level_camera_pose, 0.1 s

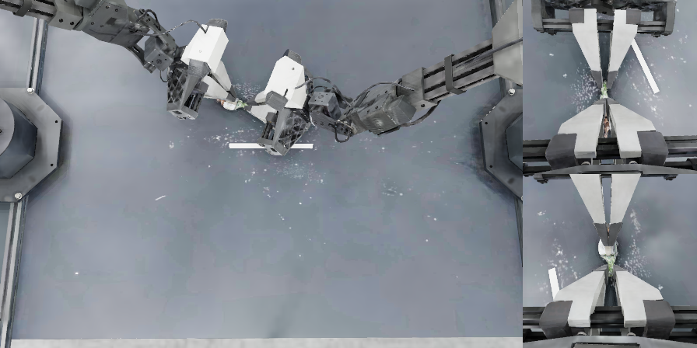R -15 801 306, -79 53 29, 35 0 94, 5. L -59 783 320, 66 71 -24, -33 -2 -94, 0. Camera 815, 0 97 23, 100 0 0
R496700327421553529535500594005 L485696330566571476467498406000

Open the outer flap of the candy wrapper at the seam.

R496700327421553529535500594000 L485697330567570475467499406000
